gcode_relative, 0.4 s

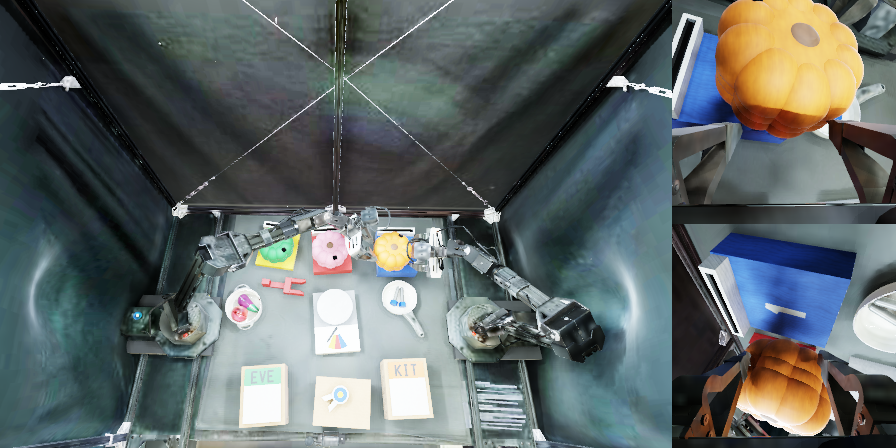R 219 -246 137, 29 61 -74, -94 2 -35, 62. L 225 -122 145, -19 -74 -64, -94 -4 33, 65. Camera -227 4 1244, 44 0 -90, 1 -100 1

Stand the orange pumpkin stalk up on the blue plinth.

T1 G91 G1 X16.1 Y-17.0 Z-19.2 A-0.4 B-0.6 C0.4 S61.7
T2 G91 G1 X17.2 Y-24.2 Z-16.3 A-0.3 B-0.5 C0.5 S64.6
